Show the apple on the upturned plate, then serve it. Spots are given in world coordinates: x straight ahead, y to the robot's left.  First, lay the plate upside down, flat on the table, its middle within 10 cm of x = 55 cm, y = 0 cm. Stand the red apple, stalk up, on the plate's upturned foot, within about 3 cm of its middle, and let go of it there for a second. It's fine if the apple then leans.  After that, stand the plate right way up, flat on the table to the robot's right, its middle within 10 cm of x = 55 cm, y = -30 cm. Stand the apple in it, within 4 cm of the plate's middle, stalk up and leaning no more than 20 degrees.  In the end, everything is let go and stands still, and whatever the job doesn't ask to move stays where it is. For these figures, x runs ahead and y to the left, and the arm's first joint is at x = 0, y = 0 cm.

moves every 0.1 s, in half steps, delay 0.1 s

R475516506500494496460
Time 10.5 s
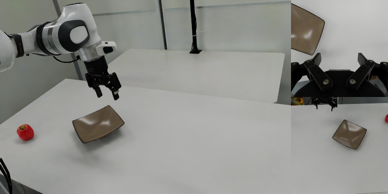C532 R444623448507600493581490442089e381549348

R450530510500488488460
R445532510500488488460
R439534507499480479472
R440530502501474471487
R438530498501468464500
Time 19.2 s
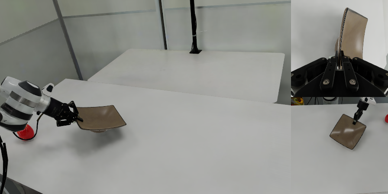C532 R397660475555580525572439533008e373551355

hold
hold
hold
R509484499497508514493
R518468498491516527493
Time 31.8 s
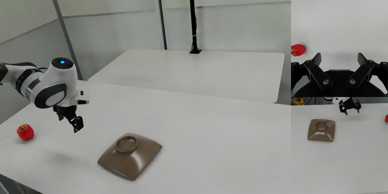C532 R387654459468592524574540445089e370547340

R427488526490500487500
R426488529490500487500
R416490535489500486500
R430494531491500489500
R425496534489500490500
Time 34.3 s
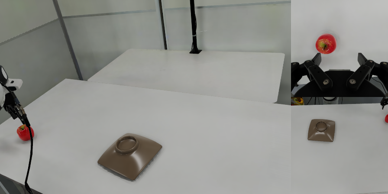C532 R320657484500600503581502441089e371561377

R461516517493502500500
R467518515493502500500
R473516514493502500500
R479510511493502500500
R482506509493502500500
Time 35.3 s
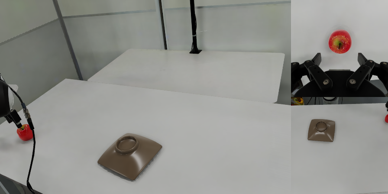C532 R309664488499600502580502441089e368568386

R498494501
R502490499
R504488500
R503488498
R503488498
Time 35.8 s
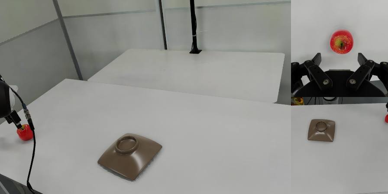C532 R308665489499600502580501440089e368569387

R501490497
R499494498
hold
hold
hold
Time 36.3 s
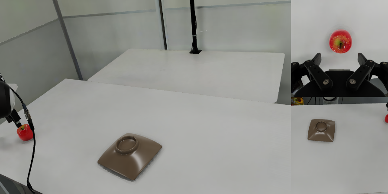C532 R308664489501600500580499440089e367570388

hold
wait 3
R509520511
R519542523
R523566530
R522580536
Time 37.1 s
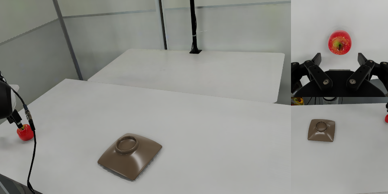C532 R309665489501600499580499440089e368571389

R514578534506496501500
R505568527506494501500
R501552521507494500500
R499538517506494499500
R499526514506494499500
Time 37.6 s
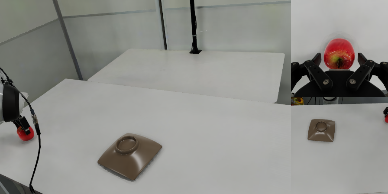C532 R312679492499600497579498438089e369576394

R501522513506494499500
R502514515507496500460
R504510514507496500460
R504506514506496499460
R505504511506496499460
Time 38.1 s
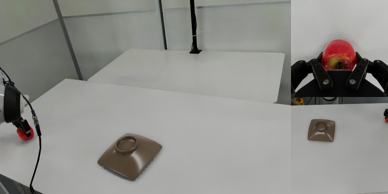C532 R312682492499600497579499439072e368578395

R505506511506496499460
R505506511506496499460
R504506510506496499460
R503506505
R503506501
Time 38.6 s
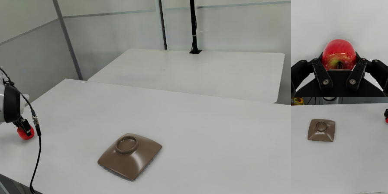C532 R312682494500600499580500439070e368578395

R503506498
R503504498
R507476496
R513448494
R528442488
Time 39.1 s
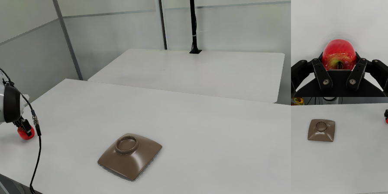C532 R312682494500600500580500440070e368577395

R538442481
R543450471
R540458466
R532464464494502501490
R523468465495502503490
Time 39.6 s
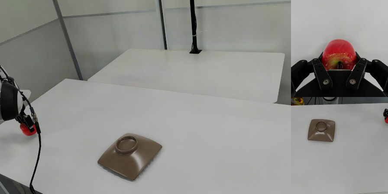C532 R318677495501600502581500441070e370574392

R518470465495502503490
R515470467496502505490
R514470470496502505490
R513470471496502505490
R506474475496500505490
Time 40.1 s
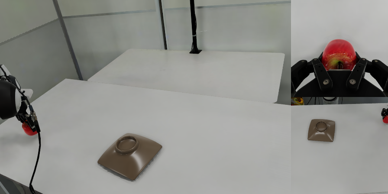C532 R322675492502600501580499441070e371571389

R500476477496500505490
R495478480496502505490
R493478481497502507490
R493478481497502507490
R494478483497502507490
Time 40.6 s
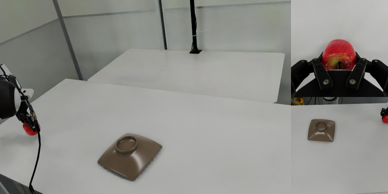C532 R323675492502600501581499441070e372570388

R497478483
R499484487
R499492491
R500498496
hold
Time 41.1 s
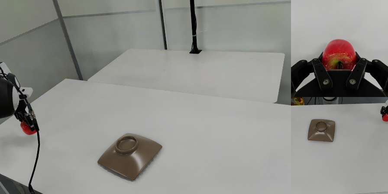C532 R323672490499600500580501440070e373568386

hold
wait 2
R527498490
R556496480
R580492470
R592486462
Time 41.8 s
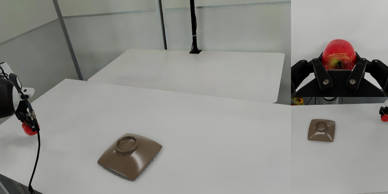C532 R327672488499600499580500440070e374567385

R593482460
R564484467
R563486468506500499490
R564486467506500499490
R577486465
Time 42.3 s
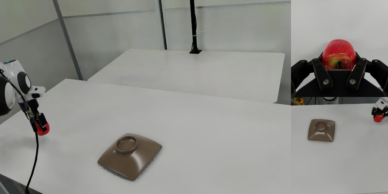C532 R342670482499600497580499440070e377561377

R565488472
R569486471506500499490
R571486470506498499490
R581484467506498499490
R567486475506500499490
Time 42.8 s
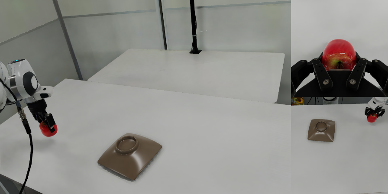C532 R355669476499600497580499440070e378557369

R571486475506500499490
R576486474506500499490
R585484471508500498490
R569486479508500498490
R571484478508500498490
